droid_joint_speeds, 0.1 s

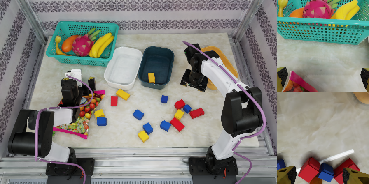R joints 14 99 79 -63 6 36, 336 -240 114, 13 -8 -99, -38 -92 2, 55. L joints -6 84 23 40 -8 -1, 386 290 108, 93 5 -37, 4 -100 -4, 93. Camera -167 2 953, 49 1 -87, 0 -100 -1

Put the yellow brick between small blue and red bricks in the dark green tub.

[0.52, -0.37, -0.60, 0.22, -0.10, 0.72, 0.39, 0.00, 0.00, 0.00, 0.00, 0.00, 0.00, 0.00]
